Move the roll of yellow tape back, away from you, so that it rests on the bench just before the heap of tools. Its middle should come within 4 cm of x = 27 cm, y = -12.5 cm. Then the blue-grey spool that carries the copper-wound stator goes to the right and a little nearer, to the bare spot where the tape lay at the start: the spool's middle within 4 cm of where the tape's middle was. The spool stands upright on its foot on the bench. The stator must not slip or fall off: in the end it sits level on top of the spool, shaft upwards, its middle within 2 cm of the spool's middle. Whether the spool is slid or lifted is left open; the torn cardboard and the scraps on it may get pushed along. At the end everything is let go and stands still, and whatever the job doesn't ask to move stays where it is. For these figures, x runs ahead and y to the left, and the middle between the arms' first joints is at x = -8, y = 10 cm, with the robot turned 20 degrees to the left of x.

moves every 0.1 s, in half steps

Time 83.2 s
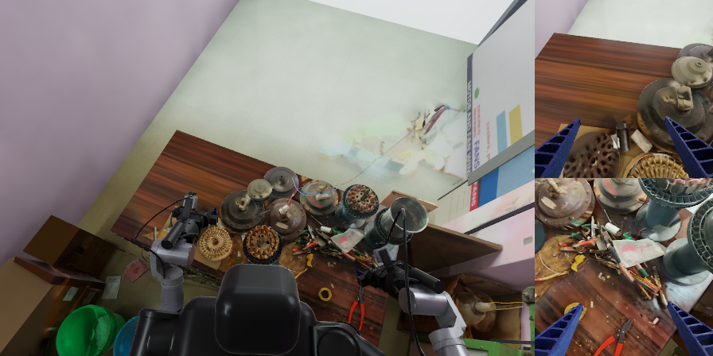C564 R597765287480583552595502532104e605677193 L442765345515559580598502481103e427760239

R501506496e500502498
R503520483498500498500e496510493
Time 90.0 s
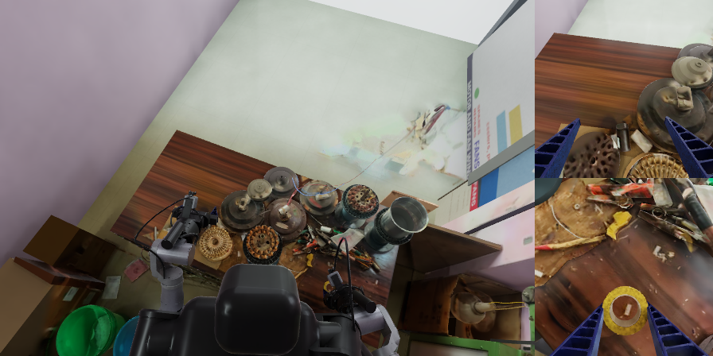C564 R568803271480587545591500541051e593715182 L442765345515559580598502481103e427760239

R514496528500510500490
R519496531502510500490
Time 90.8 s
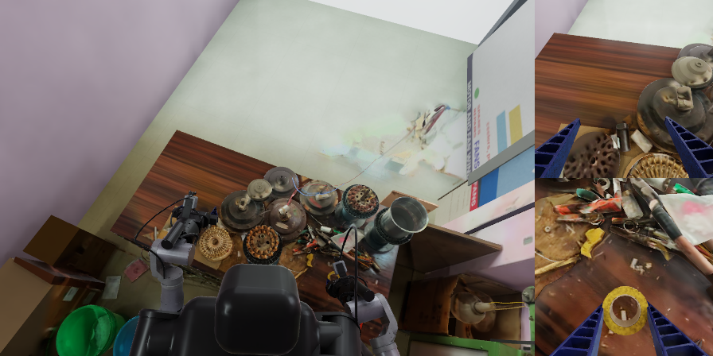C564 R574803281486587547596500528051e593723187 L442765345515559580598502481103e427760239

R516500527502510500490
R517498531502512500490
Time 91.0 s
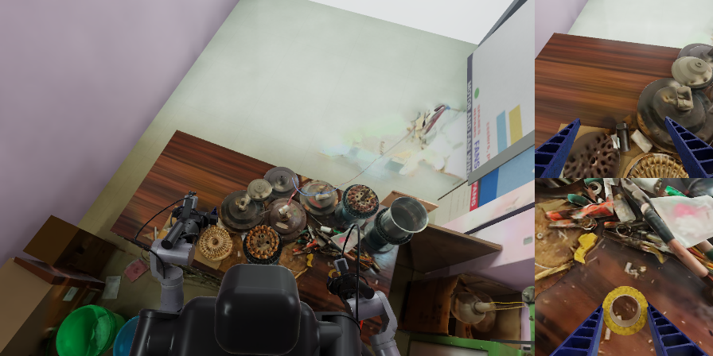C564 R575803283488587548597500524051e593725189 L442765345515559580598502481103e427760239

R513498524500510500490
R513502524500508500490
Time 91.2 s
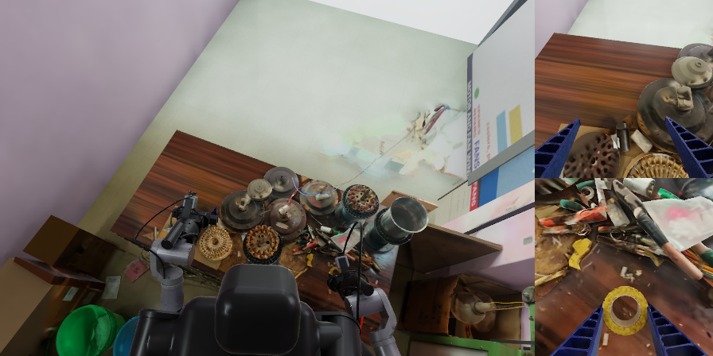C564 R576803285490587548598500521051e593727191 L442765345515559580598502481103e427760239

R515506525502510500490
R513510526502510500490
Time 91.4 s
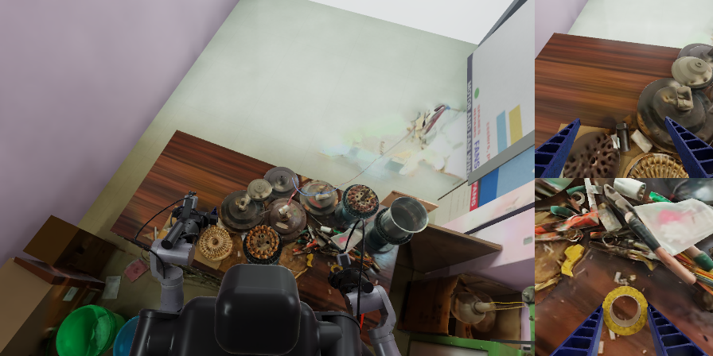C564 R578804288492587549598500517051e592729192 L442765345515559580598502481103e427760239

R510510520500508500490
R507512515
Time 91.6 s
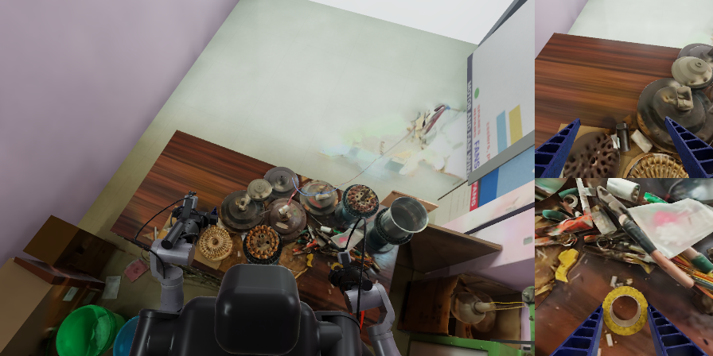C564 R579805289493587549599500515051e592731194 L442765345515559580598502481103e427760239

R504514509
R502516508500502500490
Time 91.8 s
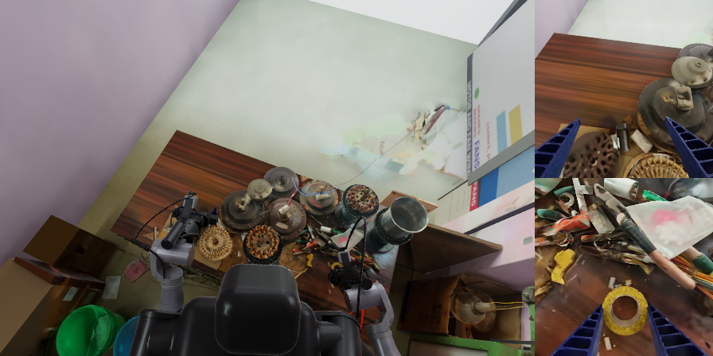C564 R579807290493587549599500514051e592732195 L442765345515559580598502481103e427760239

R502514508
R502512508
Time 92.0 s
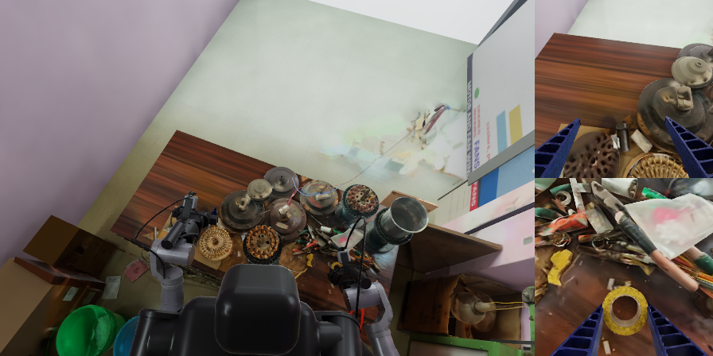C564 R579808290493587549599500514051e591733195 L442765345515559580598502481103e427760239

R504512507502502500490
R504508507
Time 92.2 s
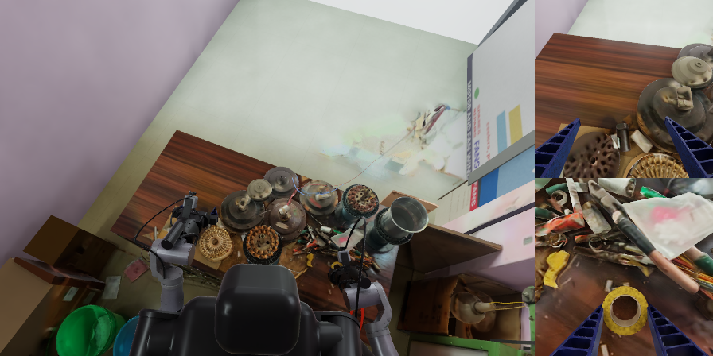C564 R580809291494587549599499513051e591733195 L442765345515559580598502481103e427760239

R501508504
R499508504
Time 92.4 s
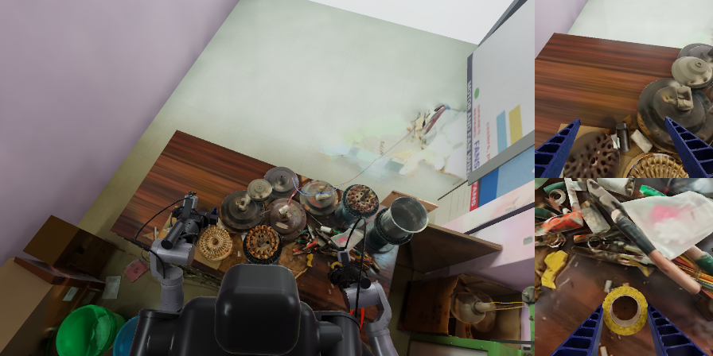C564 R580810291494587549599499513051e591734195 L442765345515559580598502481103e427760239

R499508504
R501506504
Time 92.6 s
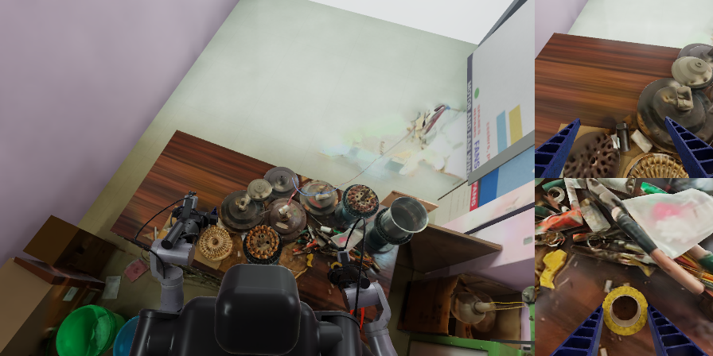C564 R580811291494587549599500513051e590734196 L442765345515559580598502481103e427760239

R501506504
R501506504
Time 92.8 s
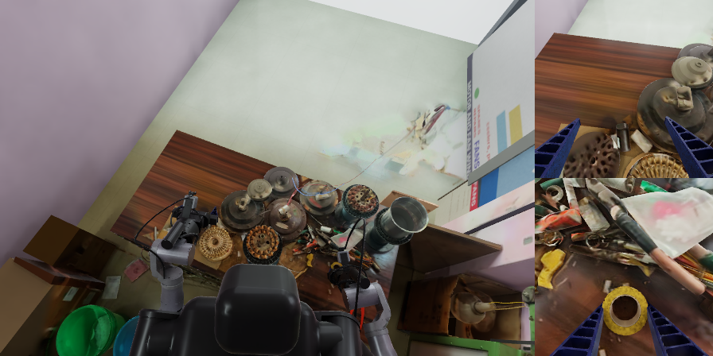C564 R580812291494587549599499513051e590734196 L442765345515559580598502481103e427760239

R499506504
R499504504
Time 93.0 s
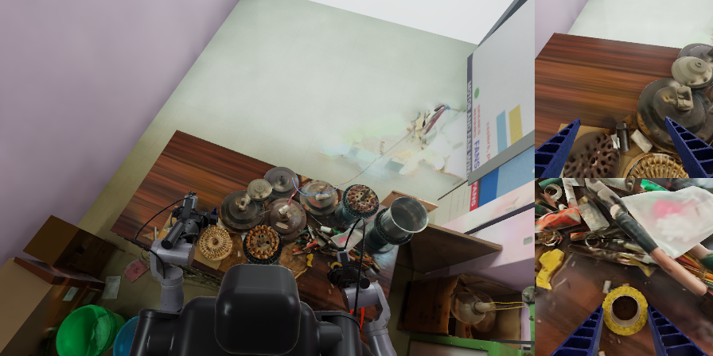C564 R580813291494587549599499513051e590735196 L442765345515559580598502481103e427760239

R499504504
R501504504
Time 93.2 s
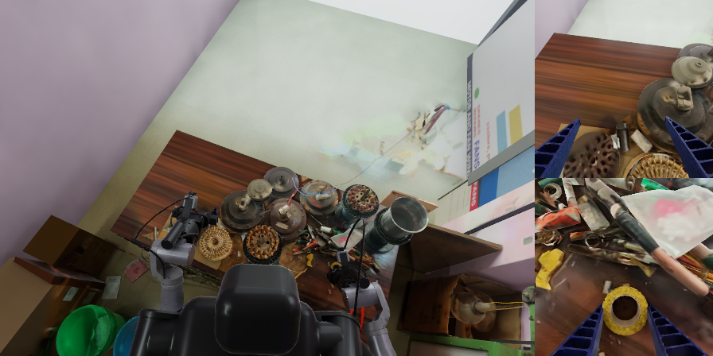C564 R580813291494587549599500513051e590735196 L442765345515559580598502481103e427760239

R501504504
R501504504
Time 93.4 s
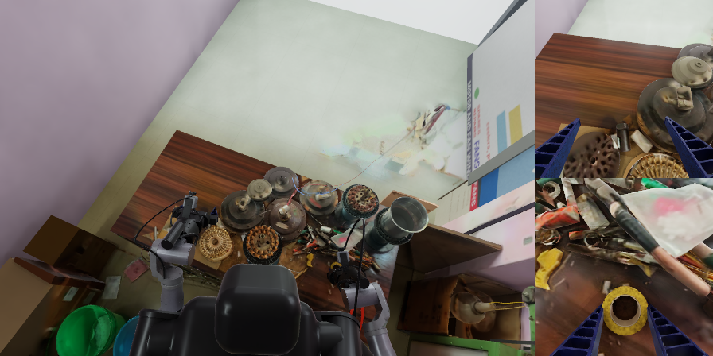C564 R580813291494587549599500513051e590735196 L442765345515559580598502481103e427760239

R501504504
R501504504
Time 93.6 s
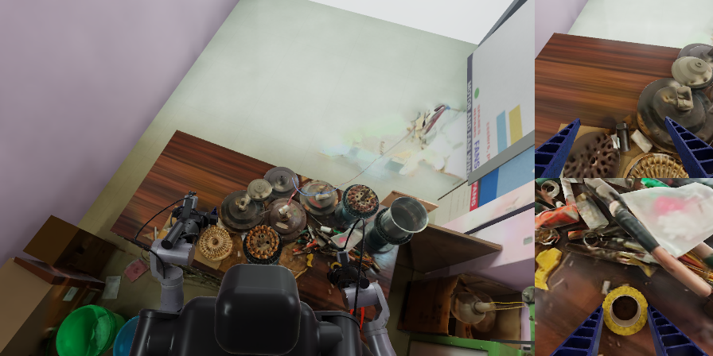C564 R580814291494587549599500513051e590735196 L442765345515559580598502481103e427760239

R499504504
R499504504
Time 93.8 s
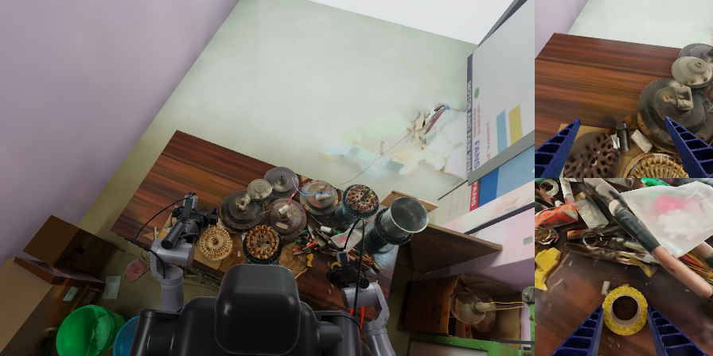C564 R580814291494587549599500513051e590735196 L442765345515559580598502481103e427760239

R498504502
R501502504
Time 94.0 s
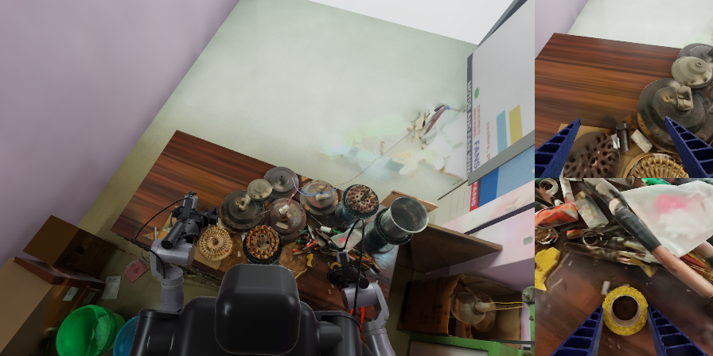C564 R580815291494587549599499513051e589735196 L442765345515559580598502481103e427760239

hold
hold
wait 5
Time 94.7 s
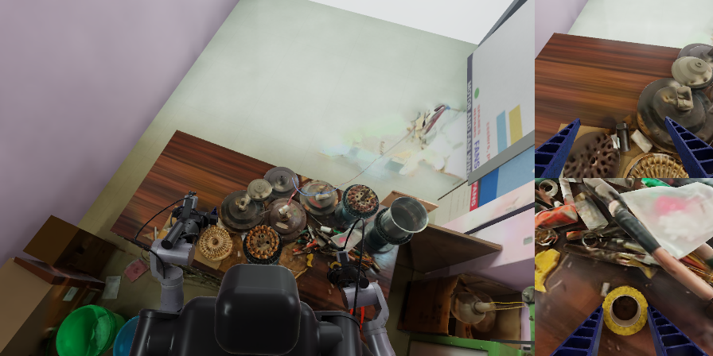C564 R580815292494587550599499513051e589736196 L442765345515559580598502481103e427760239

R500500500500500500514
R500500500500500500514
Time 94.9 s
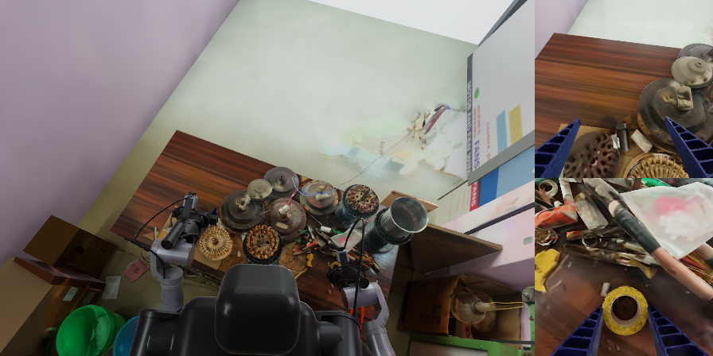C564 R580815292494587550599499513057e589736196 L442765345515559580598502481103e427760239

R500500500500500500512
hold
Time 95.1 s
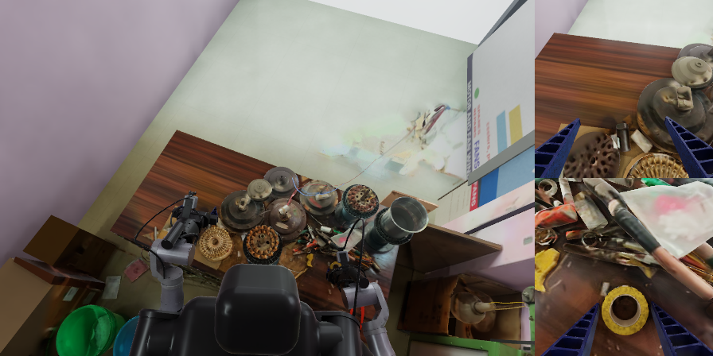C564 R580815292494587550599499513063e589736196 L442765345515559580598502481103e427760239

hold
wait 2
R500488500
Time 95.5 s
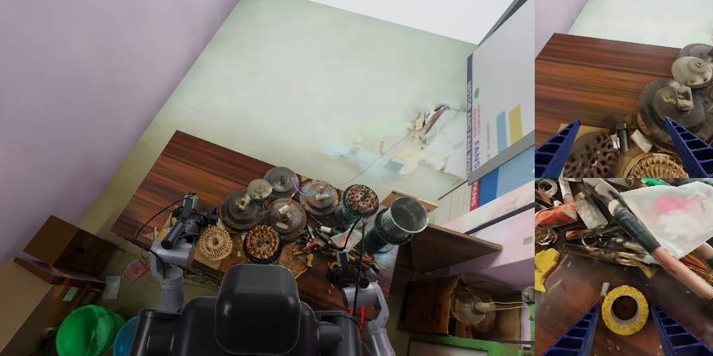C564 R580815292494587550599500513063e590735196 L442765345515559580598502481103e427760239

R500478500
R504474499
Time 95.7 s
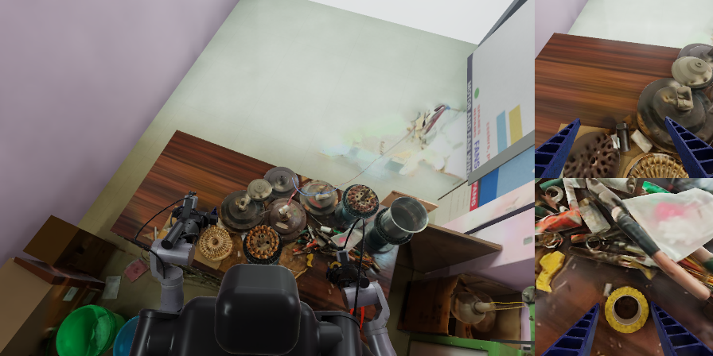C564 R580812292494587550599500513063e590735196 L442765345515559580598502481103e427760239

R504474497
R503472495506502501500
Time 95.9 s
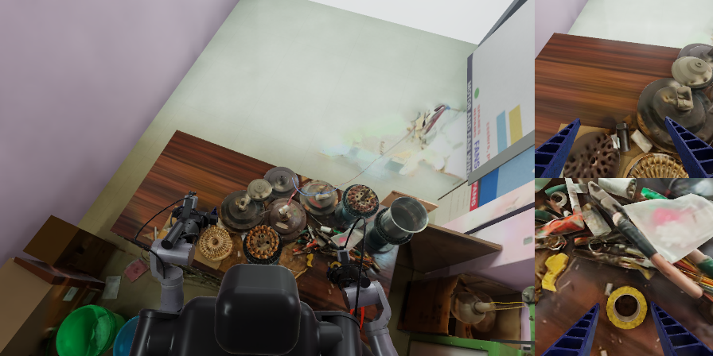C564 R580809292494586551599500513063e590734195 L442765345515559580598502481103e427760239

R501472494511502502500
R500476490519502502500
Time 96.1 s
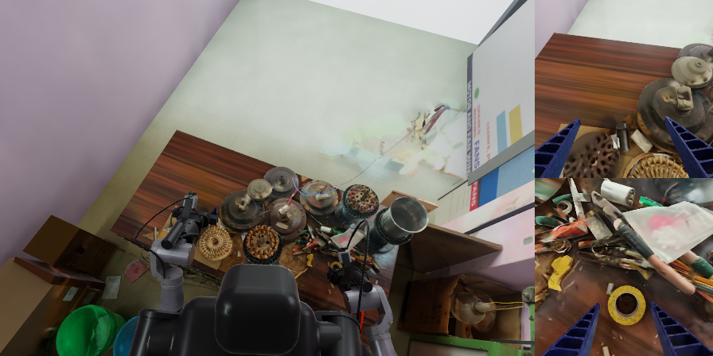C564 R579806292493583555599500513063e589732191 L442765345515559580598502481103e427760239

R498474492525504503500
R501478484525504503500
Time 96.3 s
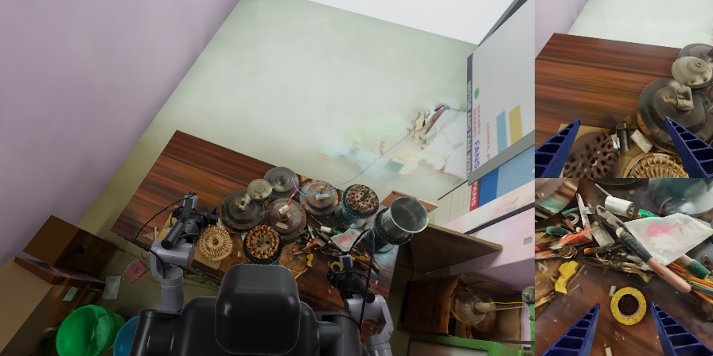C564 R579804291492577563599500512063e586729186 L442765345515559580598502481103e427760239

R501476485527504503500
R501478484527504503500
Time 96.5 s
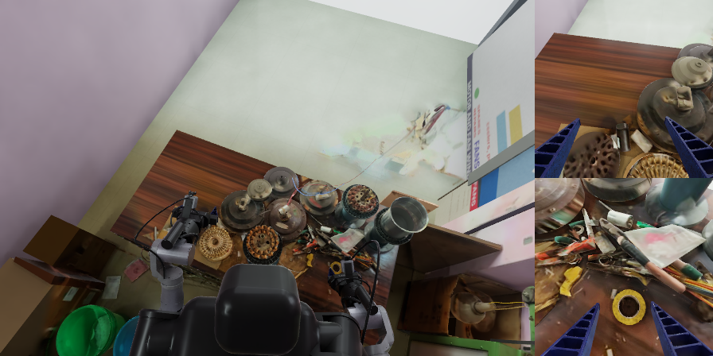C564 R579801291492570571599499511063e583726180 L442765345515559580598502481103e427760239

R499478484525504503500
R499492486513504503500
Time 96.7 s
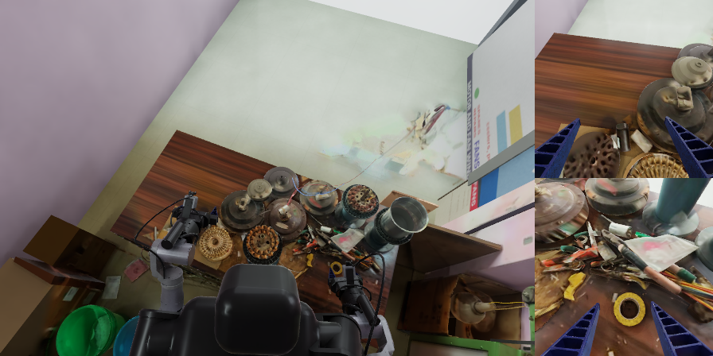C564 R578798290492563577600500510063e581723177 L442765345515559580598502481103e427760239

R500502490
R502502498
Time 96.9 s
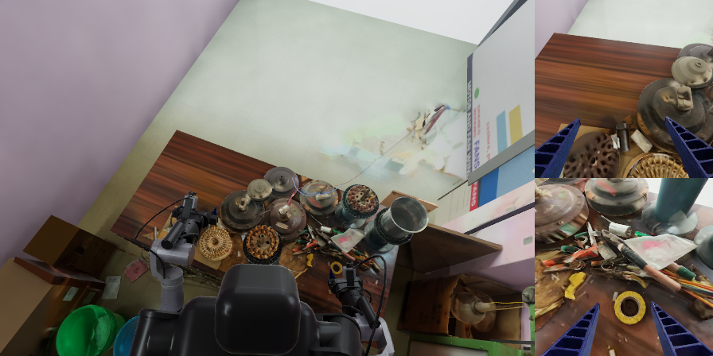C564 R578799289493563577600500509063e581722176 L442765345515559580598502481103e427760239

hold
hold
R498502502e500500500
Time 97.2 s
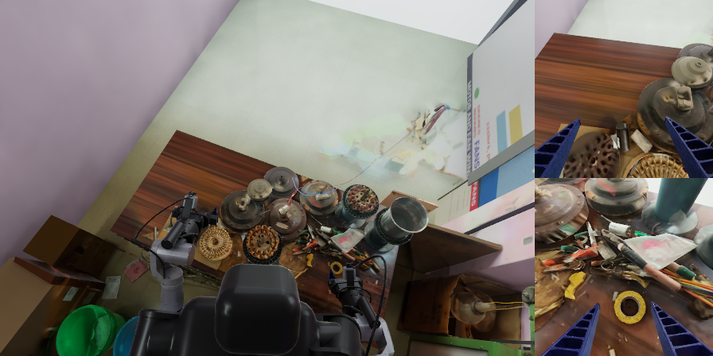C564 R578799289493563577600500509063e581722176 L442765345515559580598502481103e427760239

R494500511504498501500e503504505
R483498526511496502500e509510513
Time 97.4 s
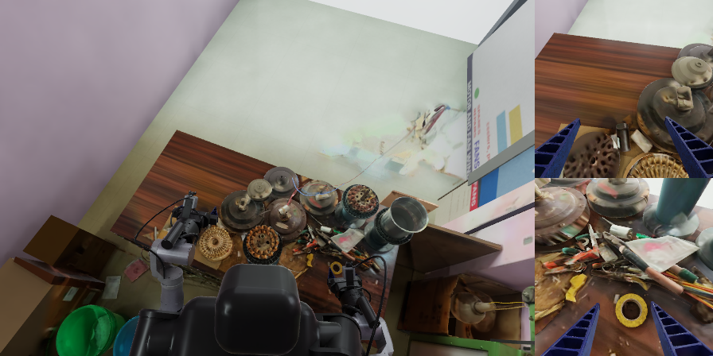C564 R577798291492561579599500510063e581723177 L442765345515559580598502481103e427760239

R475498536517494503500e514514520
R464496544521492504500e519518525
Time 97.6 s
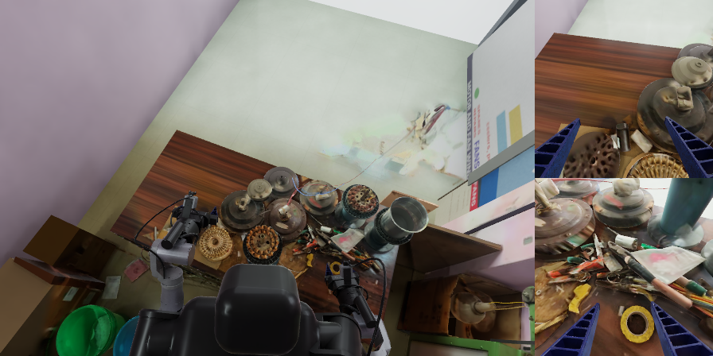C564 R575798295489555583599501512063e583724179 L442765345515559580598502481103e427760239

R455494548523490503500e522520530
R443488550526486505500e524522536
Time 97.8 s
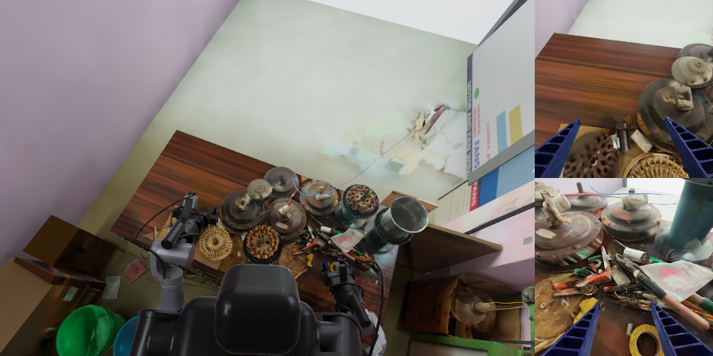C564 R570797300485547587599501516063e585726182 L442765345515559580598502481103e427760239

R432484547528482509500e524522540
R424482538530478508500e525522544
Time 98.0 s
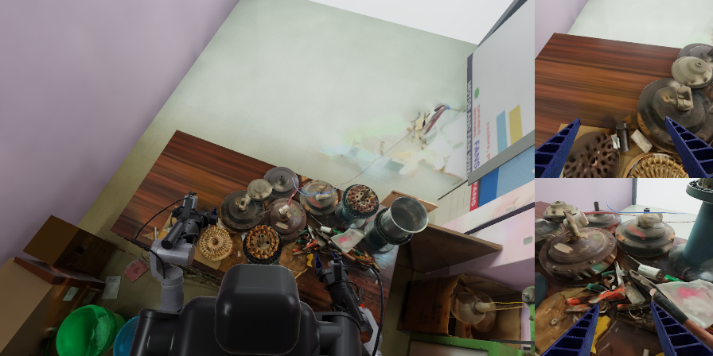C564 R562794305478536591597501523063e587729186 L442765345515559580598502481103e427760239

R414478528531474510500e528520547
R409474516529472510500e528518549
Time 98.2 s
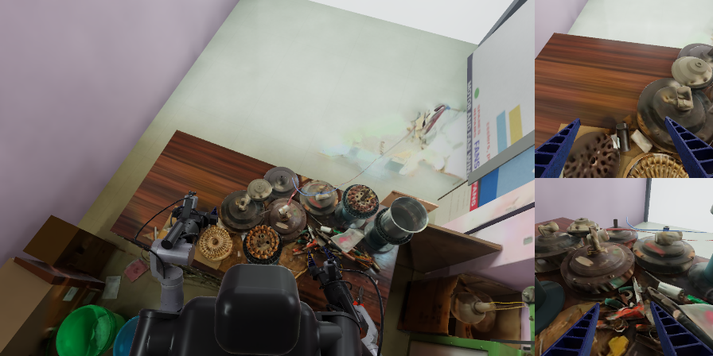C564 R553791307468525592595502532063e590731191 L442765345515559580598502481103e427760239

R409472502529470510500e524516548
R410472488529466512500e524514548
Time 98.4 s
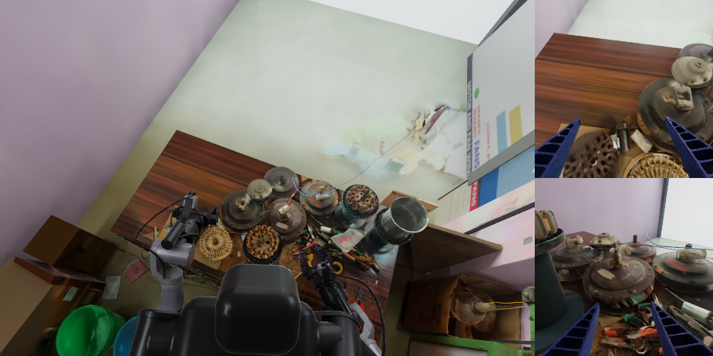C564 R544788307457513589590502543063e592732196 L442765345515559580598502481103e427760239

R413474473525464513500e522510549
R421476461521464512500e521506545
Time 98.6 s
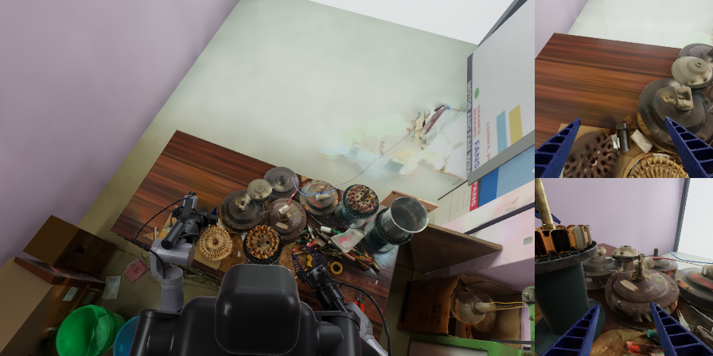C564 R535784304445502584584501555063e595733201 L442765345515559580598502481103e427760239

R431478453518466511500e519504541
R445482450515468511500e516502538
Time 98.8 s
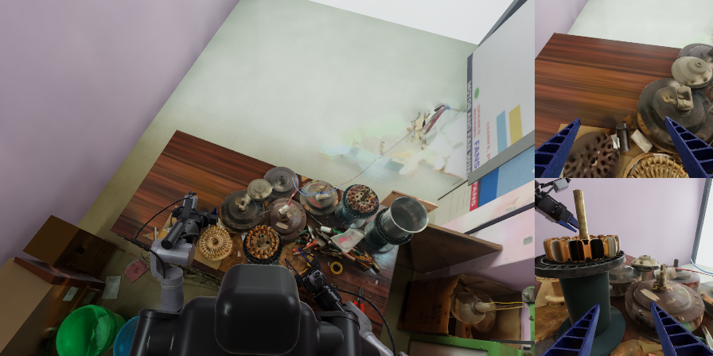C564 R528782299436494576577501564063e596734205 L442765345515559580598502481103e427760239

R455486450510472510500e515500532
R466490456509476506500e511500526
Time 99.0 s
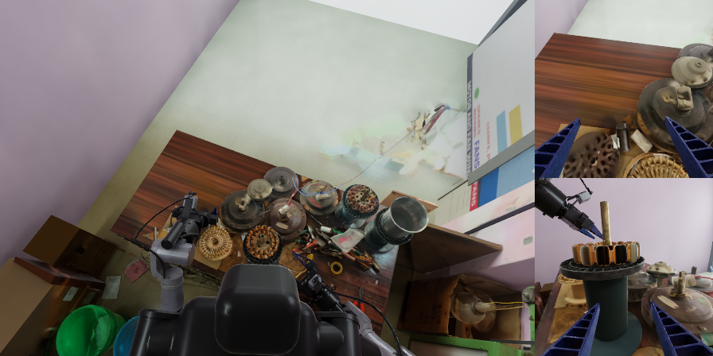C564 R524780294429489570570501571063e598734208 L442765345515559580598502481103e427760239

R477492466507482505500e508500519
R490496480503490504500e504500511
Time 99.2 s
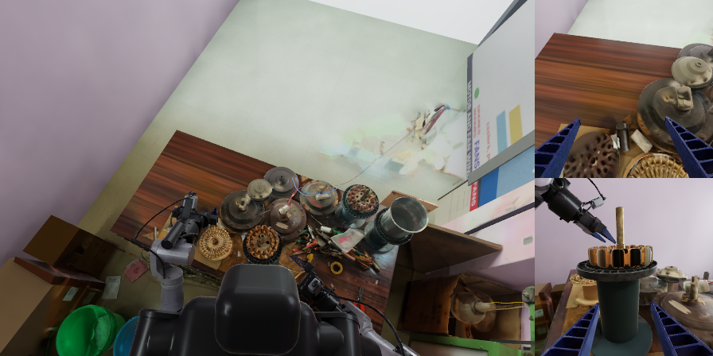C564 R522779291426486566566500575063e598734209 L442765345515559580598502481103e427760239

R496500491e503498505
hold
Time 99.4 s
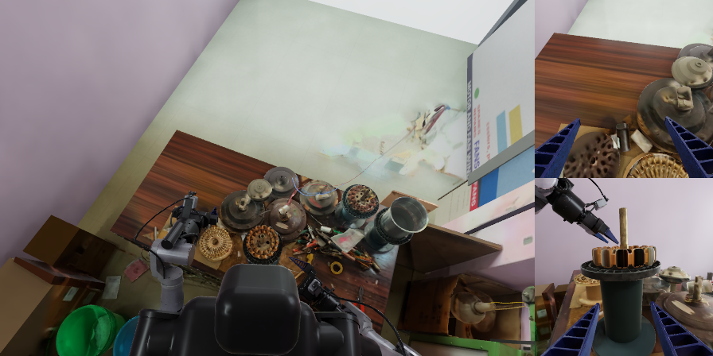C564 R521779290425486565565501576063e598734210 L442765345515559580598502481103e427760239

hold
hold
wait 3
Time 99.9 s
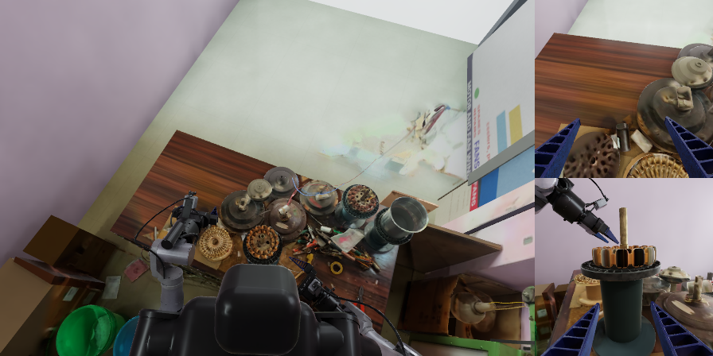C564 R521779290425486565565501576063e598734210 L442765345515559580598502481103e427760239

R491500508500500500540
R480500514500500500540
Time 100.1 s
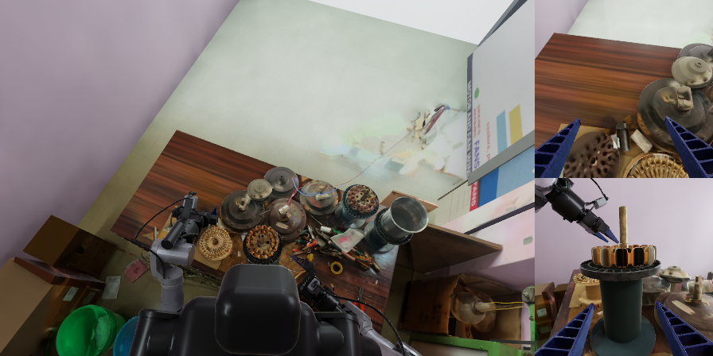C564 R520780291425486565565500576087e598734210 L442765345515559580598502481103e427760239

R473498518500500500526
R478498513500498500507
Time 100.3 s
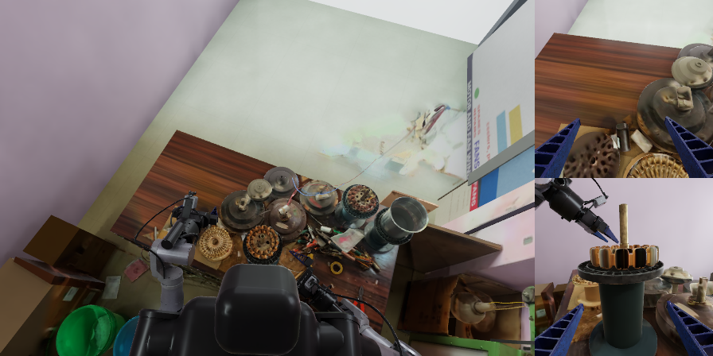C564 R518780293425487565565500576102e598735211 L442765345515559580598502481103e427760239

R478496513
R477498515
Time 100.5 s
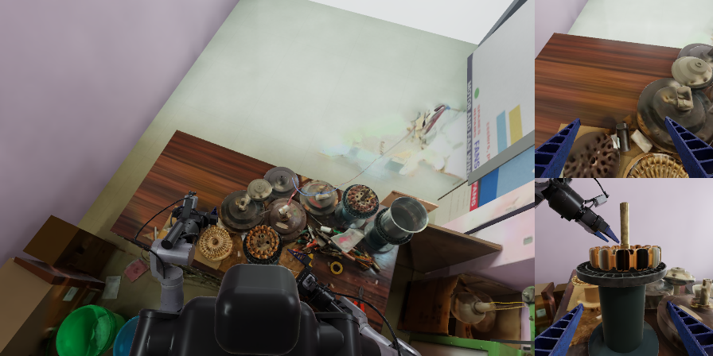C564 R516780294425487564565500576103e597736212 L442765345515559580598502481103e427760239

R473498518
R478498515
